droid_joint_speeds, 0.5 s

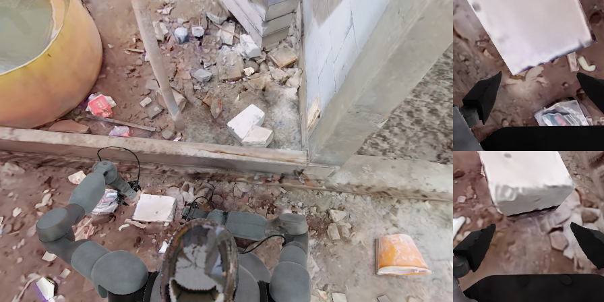R joints -19 76 -72 76 43 -17 7, 321 205 118, 21 66 -72, 96 -26 4, 92. L joints 15 -29 47 -61 13 -31 56, 374 461 150, -11 -18 -98, -86 50 1, 92. Camera 44 -38 1574, 41 3 -91, 8 -100 1

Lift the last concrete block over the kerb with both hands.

[-0.15, 0.11, 0.00, -0.15, -0.02, 0.16, 0.06, 0.00, -0.08, -0.27, 0.11, 0.23, 0.60, -0.34, -0.29, 0.00]
